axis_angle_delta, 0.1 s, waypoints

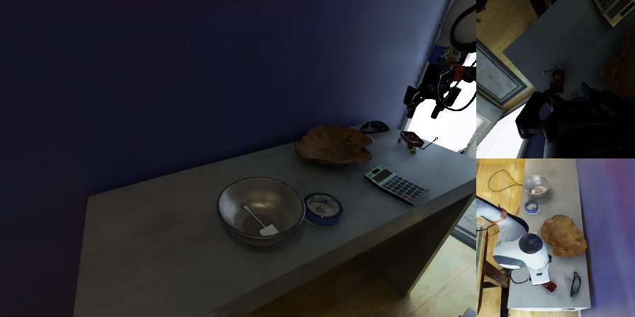R 457 -137 135, 2 -3 -100, 63 78 -1, 70. Camera 138 763 436, 74 -43 -53, -51 -86 -2

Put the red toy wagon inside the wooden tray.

position: 1.5 -2.1 -1.7; rotation: 0.79 0.55 -0.29 1.9; gripper: 7.0
